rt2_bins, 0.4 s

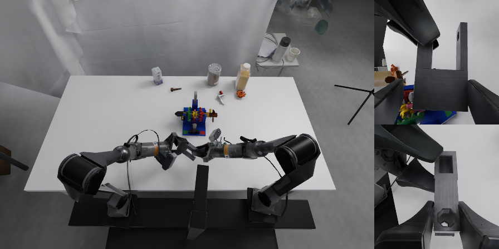R 195 -20 105, 19 88 -43, 73 -42 -54, 24. L 210 46 112, 31 -80 -52, -37 40 -84, 62. Camera -173 38 927, 52 -2 -85, -1 -100 2

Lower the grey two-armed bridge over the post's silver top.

0 133 129 129 125 127 126 255 165 135 139 123 125 159 106
